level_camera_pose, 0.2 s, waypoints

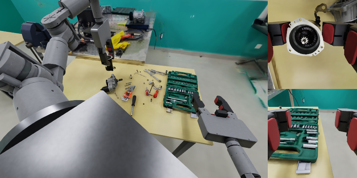R 424 548 416, 20 28 94, 98 0 -21, 106. L -198 540 768, 3 100 2, -25 3 -97, 49. Base. Head 46 48. Camera 690, 0 75 67, 100 0 0
R606637354520528594598500479106 L451635442503600502475503403049 B500500500 E500500

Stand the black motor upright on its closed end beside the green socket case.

L453629439504600503462504407038
